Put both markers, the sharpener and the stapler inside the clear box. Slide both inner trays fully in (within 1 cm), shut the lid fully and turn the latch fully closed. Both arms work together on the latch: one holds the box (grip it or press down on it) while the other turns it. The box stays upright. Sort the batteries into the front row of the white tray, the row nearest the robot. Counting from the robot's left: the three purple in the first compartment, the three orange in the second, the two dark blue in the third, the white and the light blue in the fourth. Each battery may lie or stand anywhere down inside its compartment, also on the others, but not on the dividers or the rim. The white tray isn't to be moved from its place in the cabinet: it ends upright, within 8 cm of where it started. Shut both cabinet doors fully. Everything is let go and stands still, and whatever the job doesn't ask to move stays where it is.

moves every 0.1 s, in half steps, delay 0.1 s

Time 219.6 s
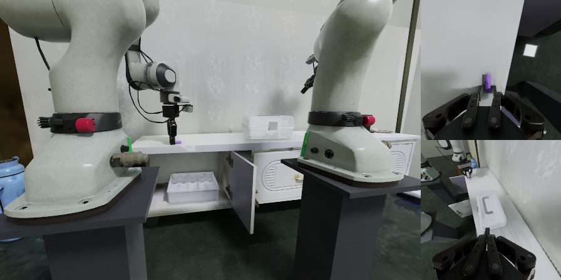C511 R625481485438578509513499599000e631387373 L455543444500600499536499407028e439383379

L498496499500500500472
L498496499500500500487
L501464489500504504487
L503432481500506509487
L511426452499520524490
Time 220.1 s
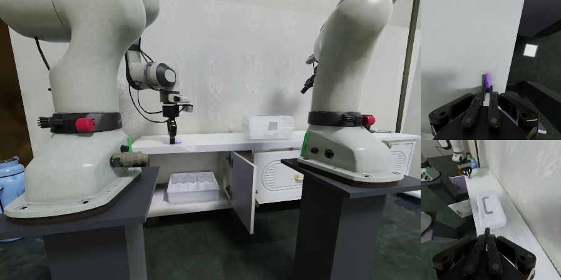C511 R625481485438578509513499599000e631387373 L455542444499600499535500406013e440382376

L520432422500532536490
L527466399501540546490
L527500390499546549490
L523530399499548549490
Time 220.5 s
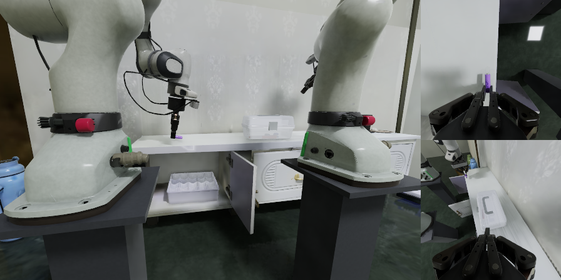C511 R625481485438578509513499599000e631387373 L459535434478597503516506401013e443379368

L519548415498550546490
L511564440501552546490
L507580456500554543490
L503600472503554542490
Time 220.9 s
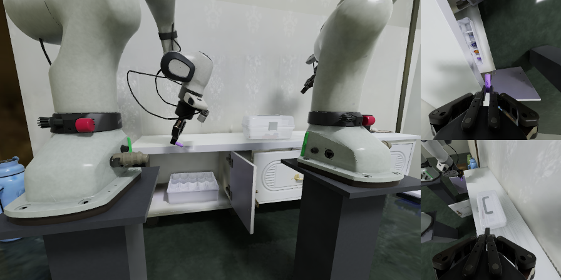C511 R625481485438578509513499599000e631387373 L460541424456589516485510402013e450381371

L502612488504556540490
L502630501508556540490
L498644508509556539490
L493654519512556538490
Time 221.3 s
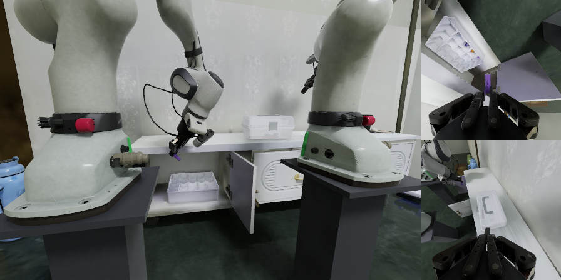C511 R625481485438578509513499599000e631387373 L459554423447577537454511412013e461392384

L489658526512556538490
L482648544513558536490
L478638561515560532490
L469614585514562530490
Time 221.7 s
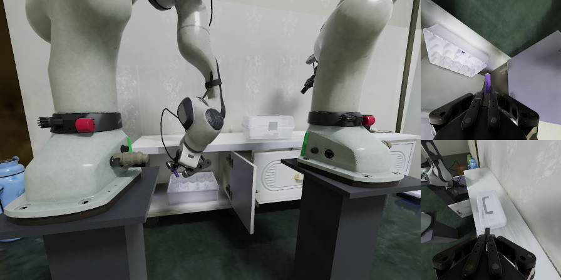C511 R625481485438578509513499599000e631387373 L458573430451563560427508432013e476412396

L465592603515562528490
L461572624516562526490
L463558636517562524490
L469570621514552521490
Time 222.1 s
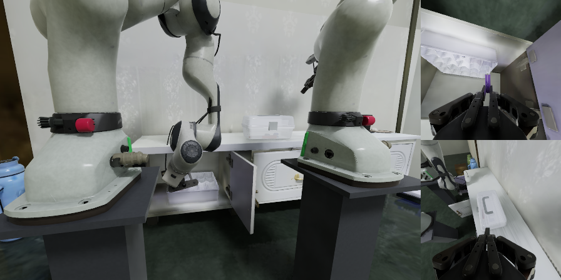C511 R625481485438578509513499599000e631387373 L453584450469551580408504462013e483430402

L472588602509544518490
L482604556496530512490e497612528
L489614517486518506490e490596524
L492606489479508502490
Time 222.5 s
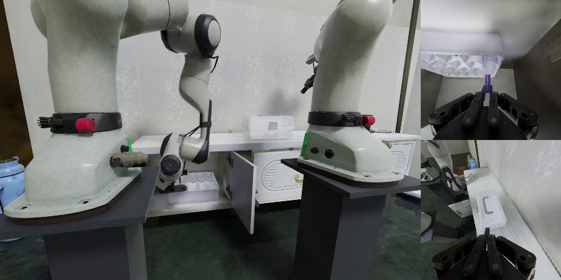C511 R625481485438578509513499599000e631387373 L451594465483547587402499481013e483443406

L490592477475502501490
L488572476478500500490
L485558477479498501490
L482544477486498502490
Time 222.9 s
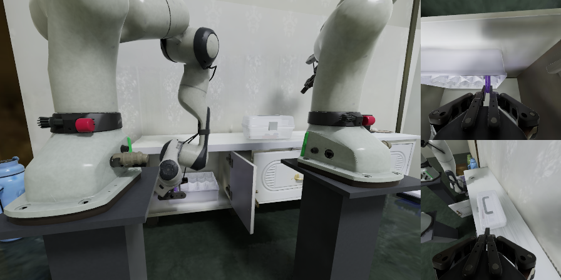C511 R625481485438578509513499599000e631387373 L452603463486555582401499483013e481449408

L481534479489498503490e499518502
L483528480491498504490e502518501
L483526480492498503490
L483524480494498503490
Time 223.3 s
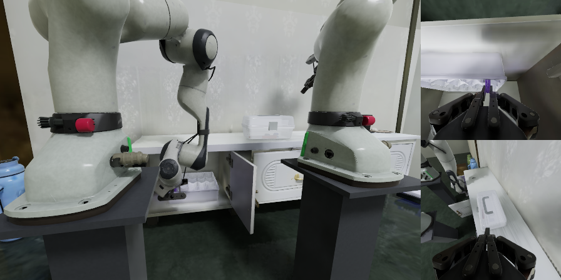C511 R625481485438578509513499599000e631387373 L452605463486557581402500483013e481450408

L483522480494498503490
L486520484495500504490
L489514490
L496506495
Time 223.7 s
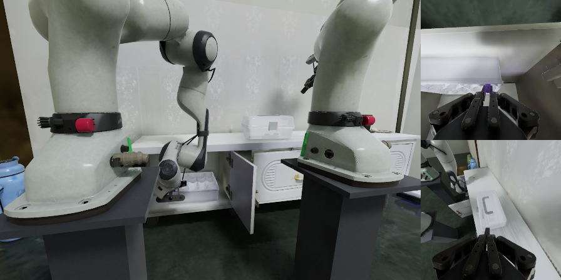C511 R625481485438578509513499599000e631387373 L450607461485559580402498482013e481451409

hold
L504496502
L504496502
L502496501
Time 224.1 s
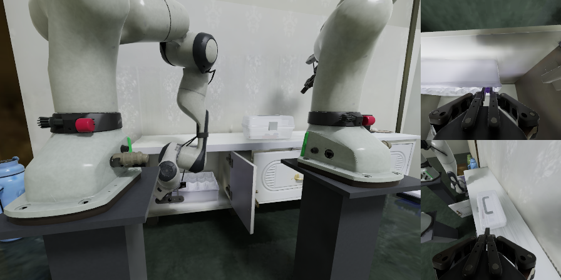C511 R625481485438578509513499599000e631387373 L450608461485559579402498483013e481452408

L500496500
L498496499
L496496498
L496496498
L496496498
L498496499
L498496499500498500514
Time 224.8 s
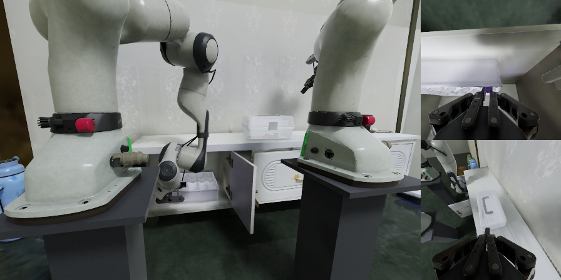C511 R625481485438578509513499599000e631387373 L450608461485559580401497483013e481452408

L498496499500498500507
L498496499500498500507
L498494499
L506464485498498499500e516462486
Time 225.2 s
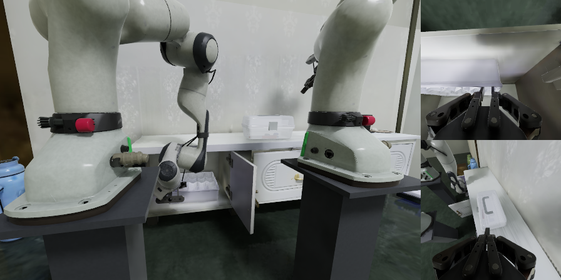C511 R625481485438578509513499599000e631387373 L450608461484559580402497483020e482451408

L513432471496496498500e521428477
L530394437492492494500
L547366409489488490500
L558352384485482485500
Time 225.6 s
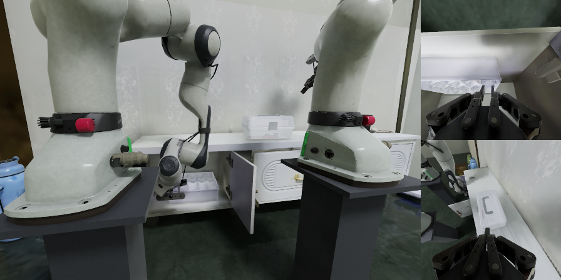C511 R625481485438578509513499599000e631387373 L452600456482561577402497479020e483441404

L563348368481480484500
L555350362477474479500
L545352361473470479500
L510358377465464477500
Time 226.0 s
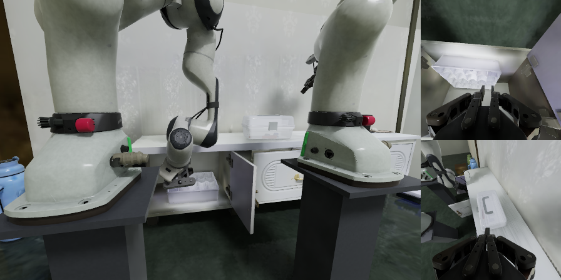C511 R625481485438578509513499599000e631387373 L462582435478573565406501466020e482417395

L480364395461462475500
L428372427459458474500
L384380454459454474500
L350386472468452475500e312392455
